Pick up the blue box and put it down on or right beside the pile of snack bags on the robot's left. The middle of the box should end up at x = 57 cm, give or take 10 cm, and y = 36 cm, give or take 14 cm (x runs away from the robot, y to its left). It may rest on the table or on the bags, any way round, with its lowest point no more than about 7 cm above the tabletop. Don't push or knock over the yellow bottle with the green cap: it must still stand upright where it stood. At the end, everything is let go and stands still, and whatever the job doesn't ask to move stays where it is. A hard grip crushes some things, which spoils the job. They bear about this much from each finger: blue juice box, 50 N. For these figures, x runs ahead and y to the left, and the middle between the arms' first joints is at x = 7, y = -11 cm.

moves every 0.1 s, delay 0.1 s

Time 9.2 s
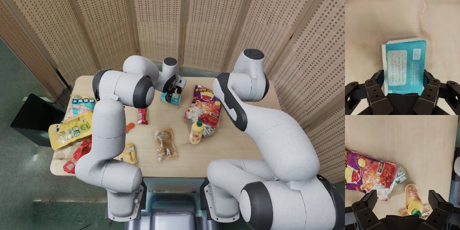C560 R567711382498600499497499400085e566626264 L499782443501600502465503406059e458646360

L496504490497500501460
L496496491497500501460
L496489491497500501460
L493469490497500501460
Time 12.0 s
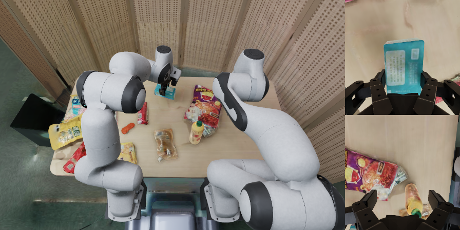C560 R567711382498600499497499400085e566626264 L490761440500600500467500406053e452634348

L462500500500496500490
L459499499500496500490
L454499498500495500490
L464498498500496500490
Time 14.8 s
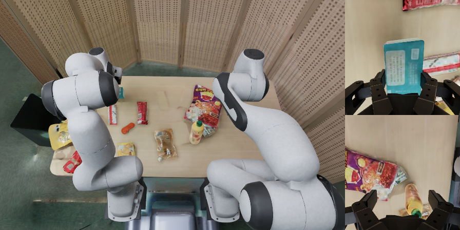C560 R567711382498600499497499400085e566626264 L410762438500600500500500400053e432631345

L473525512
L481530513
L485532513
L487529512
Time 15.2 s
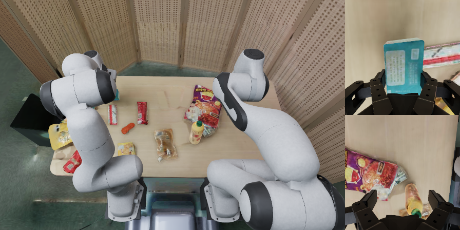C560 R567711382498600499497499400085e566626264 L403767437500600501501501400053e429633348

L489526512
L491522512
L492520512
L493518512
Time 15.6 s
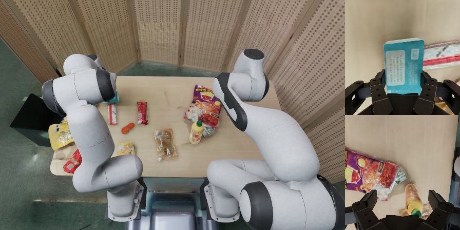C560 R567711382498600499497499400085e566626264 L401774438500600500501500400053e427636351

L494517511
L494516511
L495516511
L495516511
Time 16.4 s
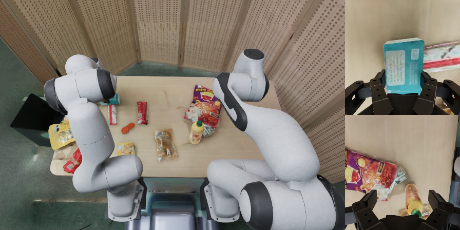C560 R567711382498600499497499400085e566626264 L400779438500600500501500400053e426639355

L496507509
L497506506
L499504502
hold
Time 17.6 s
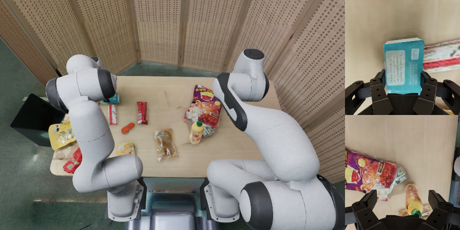C560 R567711382498600499497499400085e566626264 L399781441500600500500500400053e426642357

L501498498
L501498498500500500532
L501498498500500500532
L501498499500500500532
L500498499500500500525
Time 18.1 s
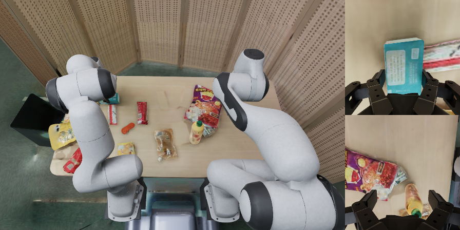C560 R567711382498600499497499400085e566626264 L399781441500600500501500400067e426642357

L500499499500500500512
hold
hold
hold
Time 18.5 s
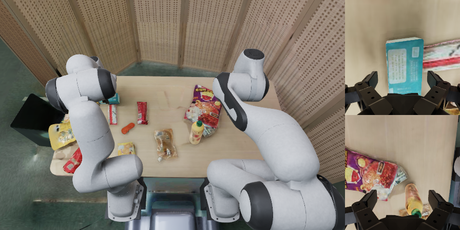C560 R567711382498600499497499400085e566626264 L399780441500600500501500400085e426641357

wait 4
L500485500
L500470500
L502447498
L503428496
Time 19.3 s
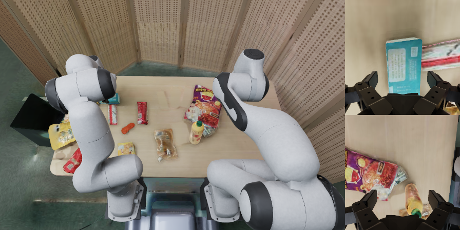C560 R567711382498600499497499400085e566626264 L399777441501600499501499400085e426639355

L507418490
L510415483
L509441483
L506468486
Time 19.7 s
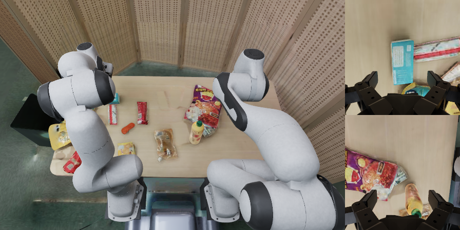C560 R567711382498600499497499400085e566626264 L401754440502600500500500400085e429631344

L503492491
L500505496
L499508499
L498506503
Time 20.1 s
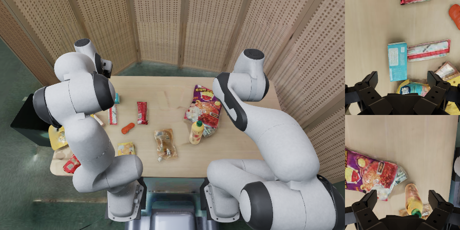C560 R567711382498600499497499400085e566626264 L402748436502600500500500400085e431627337

L497503505
L496501505
L496499504
L497498504
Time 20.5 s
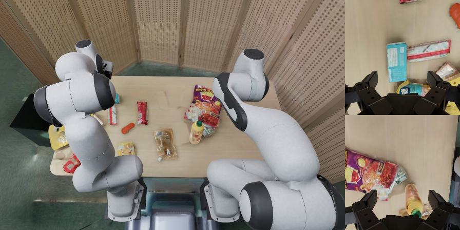C560 R567711382498600499497499400085e566626264 L402750436501600500500500400085e431627338

L498498503
L499498503
L499499502
hold
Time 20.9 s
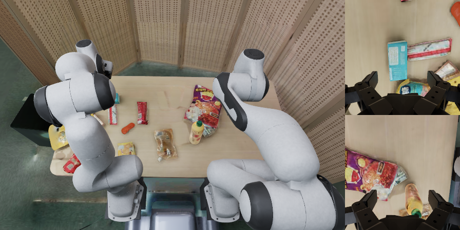C560 R567711382498600499497499400085e566626264 L402749436500600500501500400085e431627338

hold
hold
hold
hold
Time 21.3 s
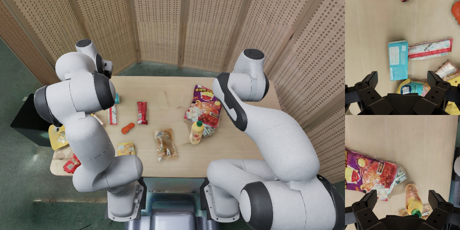C560 R567711382498600499497499400085e566626264 L402749437500600500501500400085e431627338

hold
hold
hold
hold
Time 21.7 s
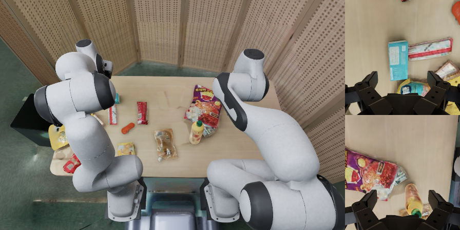C560 R567711382498600499497499400085e566626264 L402749437500600500501500400085e431627338

hold
hold
hold
hold
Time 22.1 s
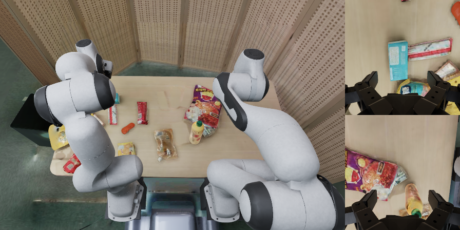C560 R567711382498600499497499400085e566626264 L402749437500600500501500400085e431627338

done
